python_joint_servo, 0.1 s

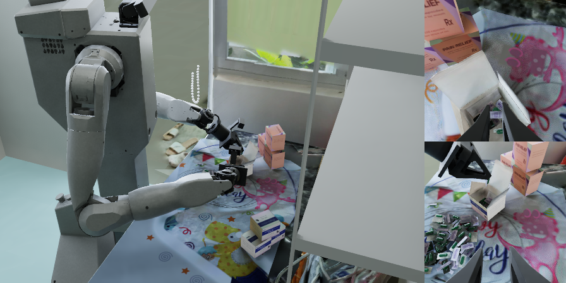R joints 2 -25 12 109 1 -20 69, 456 -67 174, 13 89 -44, 99 -15 0, 25. L joints -12 27 -26 -123 53 39 -54, 462 145 124, 73 3 -68, 6 -100 2, 12. Camera 513 -1538 1311, -8 82 -56, 100 10 0
right.servo_j([0.043, -0.443, 0.217, 1.897, 0.013, -0.352, 1.212])
right.gripper.move(0.025)
left.servo_j([-0.203, 0.468, -0.453, -2.144, 0.927, 0.684, -0.944])
left.gripper.move(0.012)

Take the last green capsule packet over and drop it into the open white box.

right.gripper.move(0.026)
left.servo_j([-0.234, 0.279, -0.399, -2.117, 0.839, 0.740, -1.039])
left.gripper.move(0.000)
